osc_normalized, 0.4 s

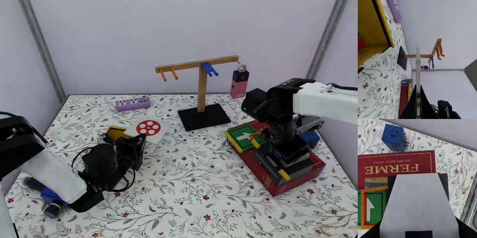R 281 -299 133, 20 -40 -89, -92 -40 -3, 70. L 338 127 138, 92 -40 -4, 3 -3 100, 5. Camera -166 0 647, 76 2 -65, 1 -100 -1

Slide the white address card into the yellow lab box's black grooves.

[0.000, 0.000, 0.000, 0.000, 0.000, 0.000, -0.20, -0.001, 0.002, 0.005, -0.007, 0.008, 0.003, 1.00]
